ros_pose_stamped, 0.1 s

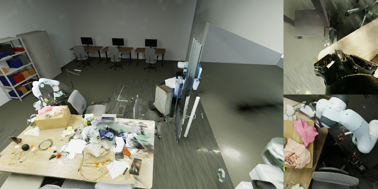R 374 132 24, -28 -14 -95, -10 99 -11, 19. Camera 523 3082 1971, -60 -56 -57, -68 73 0
pose: {position: {x: 0.3742, y: 0.1316, z: 0.0241}, orientation: {x: 0.043, y: -0.987, z: 0.062, w: 0.143}}
gripper: {position: 0.0189}

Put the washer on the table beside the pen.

pose: {position: {x: 0.3764, y: 0.1317, z: 0.0160}, orientation: {x: 0.041, y: -0.987, z: 0.063, w: 0.139}}
gripper: {position: 0.0000}
